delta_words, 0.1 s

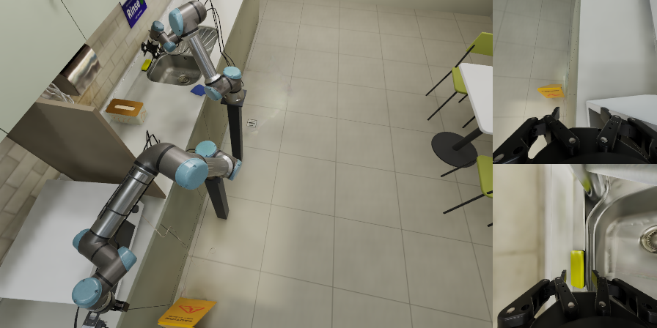R -751 1211 1614, -52 85 10, 83 53 -16, 58. L -535 1104 -35, -20 97 -15, -97 -17 16, 88. Camera 1293, 0 87 49, 100 0 0

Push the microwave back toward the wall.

R right 0 tipaway 0 close 1 L right 1 down 6 tipaway 0 open 1
